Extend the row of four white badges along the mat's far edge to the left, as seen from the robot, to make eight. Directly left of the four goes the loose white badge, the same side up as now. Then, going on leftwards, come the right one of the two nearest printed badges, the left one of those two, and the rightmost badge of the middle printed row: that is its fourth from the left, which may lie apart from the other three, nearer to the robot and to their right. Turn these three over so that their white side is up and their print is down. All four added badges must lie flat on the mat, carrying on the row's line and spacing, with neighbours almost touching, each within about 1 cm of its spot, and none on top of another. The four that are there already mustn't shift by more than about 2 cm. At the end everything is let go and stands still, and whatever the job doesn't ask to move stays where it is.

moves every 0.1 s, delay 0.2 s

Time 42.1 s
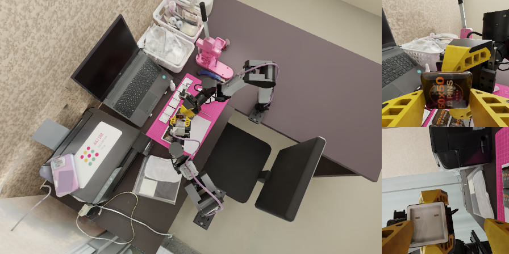C575 R490745328426507433510599499078 L488739325509502600600499491048

R498477496501504509500 L499504500
R498476494501503509500 L499504500
R499476495501502509500 L500504500
R500476495501501509500 L501504501
R501476496501501509500 L501504501
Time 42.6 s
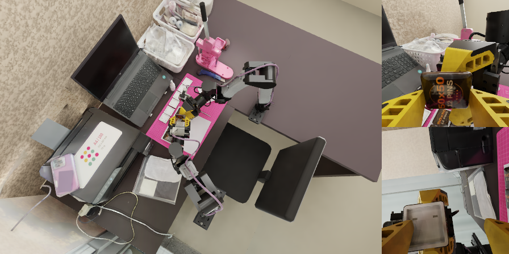C575 R489745326424507435511599498078 L487739325508502600600499492048

R501476496502501509500 L501504500
R501476496502500509500 L500503500
R502476496502500509500 L500503500
R502479495501499509500 L500503500
R502484496501499507500 L500503500
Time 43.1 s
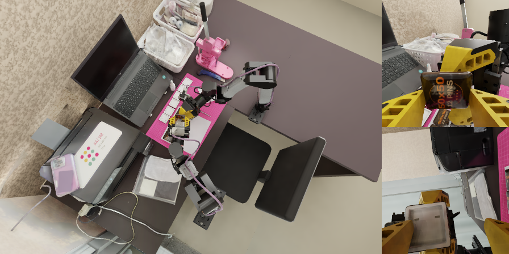C575 R488743327423506436509600498078 L487739325507502600600499493048

R501492498501499505500 L500502500
R499498504
R498500505
R499501503
R499502503
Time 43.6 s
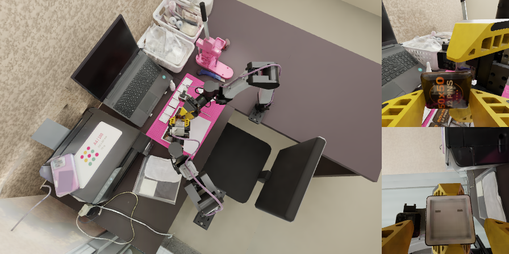C575 R489739324424501435502600500078 L487740325507503600600498493048

R499502503
R499502503
R499502502
R499502500
R499502500
R499502500
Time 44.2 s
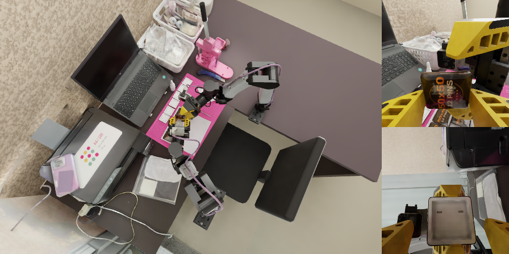C575 R489739325424501435502600500078 L487740325507503600600498493048

R499502500
R499502500
R499502500
R499502500
R499502500
R499502500
hold
R498501501
R497501501
R497500501500500499462
R497499501500500500462
R498499501500500500481
R498500500500500499493
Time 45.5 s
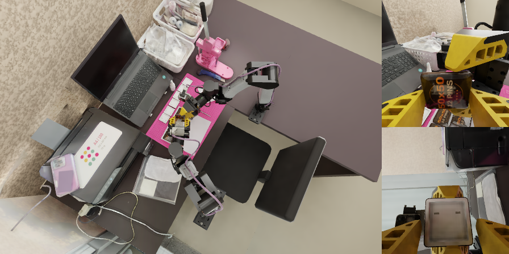C575 R489739325424501435502600500048 L487740325507503600600498493048

R498500500500500499493
R498500500500500500493
L501501500500500500519
L501501500500501500519
L501501500500501500512
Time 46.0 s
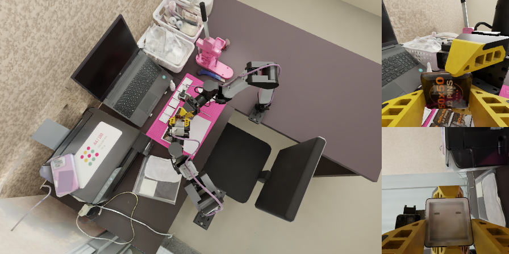C575 R488739325424502435502600500048 L487740325507502600600498493054

hold
R501499504 L500500494
R501499508 L500500488
R501500512507497503490 L500501484495496497494
R500501512513492507490 L499500482490491494494
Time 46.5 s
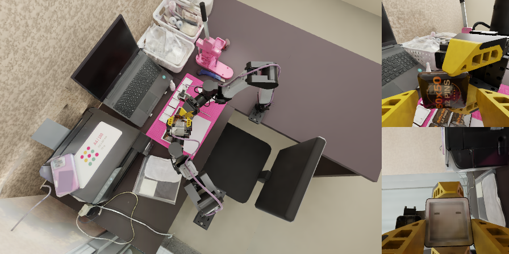C575 R488739326424502435502600500048 L487740325509503600600498492066

R499502509519488510490 L498495482486488492500
R498505505522486511490 L496498483483485491500
R497512501523485511490 L496510483479484489500
R496517499523484510490 L498519484477484487500
R493521497523484509490 L498520483476483486500
